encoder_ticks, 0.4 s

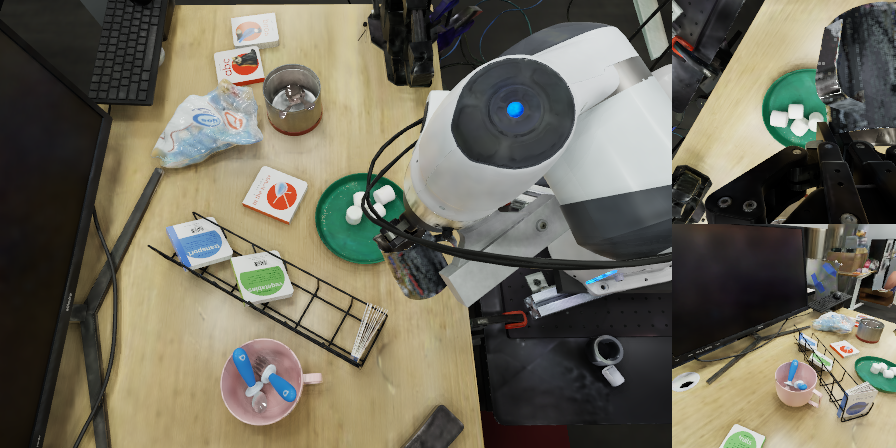R joints 29 -35 -15 -153 -21 115 80, 343 41 273, -1 -19 -98, 81 57 -11, 6. Camera 454 275 851, 0 -37 -93, -100 1 0
2382,1653,1878,304,1814,3355,2959,6

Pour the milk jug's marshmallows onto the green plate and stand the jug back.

2401,1659,2033,216,1725,3480,3142,0
